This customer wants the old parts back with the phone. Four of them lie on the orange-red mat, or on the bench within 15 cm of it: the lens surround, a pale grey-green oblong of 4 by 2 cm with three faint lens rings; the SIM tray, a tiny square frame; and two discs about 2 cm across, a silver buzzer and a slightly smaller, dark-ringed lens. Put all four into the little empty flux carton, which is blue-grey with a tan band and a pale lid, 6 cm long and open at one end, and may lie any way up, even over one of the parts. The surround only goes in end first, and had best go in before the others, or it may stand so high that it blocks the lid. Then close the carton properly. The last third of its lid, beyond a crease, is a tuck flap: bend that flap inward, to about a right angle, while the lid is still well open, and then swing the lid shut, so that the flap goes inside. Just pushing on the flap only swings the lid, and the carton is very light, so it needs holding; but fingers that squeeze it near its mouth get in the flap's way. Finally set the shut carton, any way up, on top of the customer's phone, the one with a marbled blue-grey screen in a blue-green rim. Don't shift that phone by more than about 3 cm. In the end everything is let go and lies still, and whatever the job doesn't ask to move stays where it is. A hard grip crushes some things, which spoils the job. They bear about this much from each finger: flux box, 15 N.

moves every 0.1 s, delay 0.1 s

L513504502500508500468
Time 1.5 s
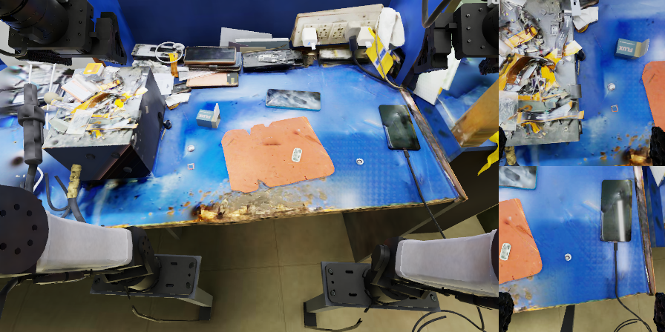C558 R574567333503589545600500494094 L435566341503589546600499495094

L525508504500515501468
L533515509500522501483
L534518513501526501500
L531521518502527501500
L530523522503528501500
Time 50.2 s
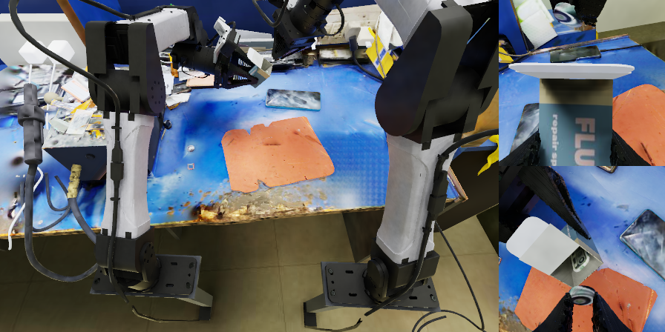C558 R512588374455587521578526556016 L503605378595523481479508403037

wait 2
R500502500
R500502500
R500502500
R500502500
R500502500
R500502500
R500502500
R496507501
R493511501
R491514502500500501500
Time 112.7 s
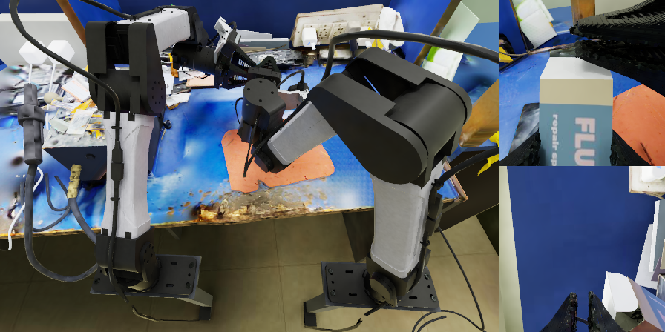C558 R510590374522487597496599514010 L503605378595524481479508403037

R506507500
R506507500
R505506500
R504505500
R501502500
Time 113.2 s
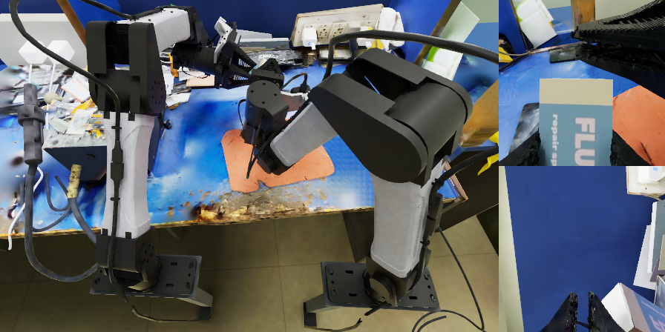C558 R511591374522488597495599514010 L503605378595524481479508403037

hold
hold
R506491493
R512482485
R515469478502500500500
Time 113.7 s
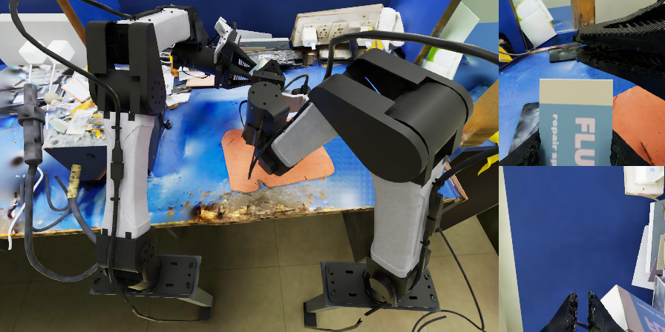C558 R513593373521490597496599511010 L503605378595524481479508403037

R515452475507501503500
R512448475509501503500
R512450478509502502500 L493501502499496503500
R514449480509503501500 L486503504498493507500
R515445482509503502500 L481503507498491511500
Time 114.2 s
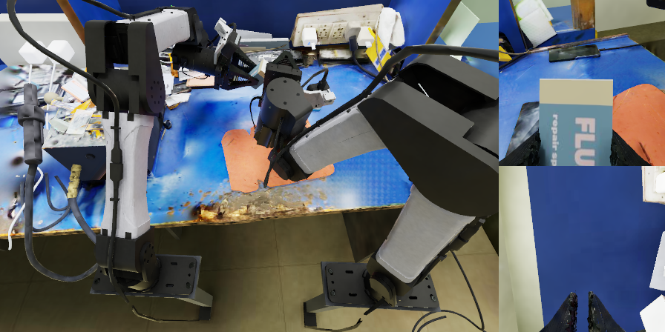C558 R518579366522483596493598519010 L503606376595524482480505402037

R517442482510503502500 L485508516499489513500
R517443484509503501500 L491516521498488515500
R516448486507503500500 L498524522497488516500
R516449489507502499500 L504526524497488517500
R516447491507502499500 L509525524498487517500
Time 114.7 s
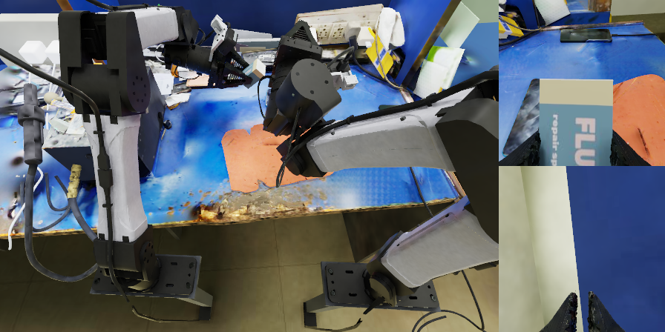C558 R524561360525473593488594531010 L498608380593537492492499400037

R515443492508502499500 L513521522499487517500
R513440492508502500500 L516518521499487517500
R514440492508501499500 L516517523500486517500
R514442492508501499500 L514517523500486517500
R515442492508501499500 L514518522500485517500
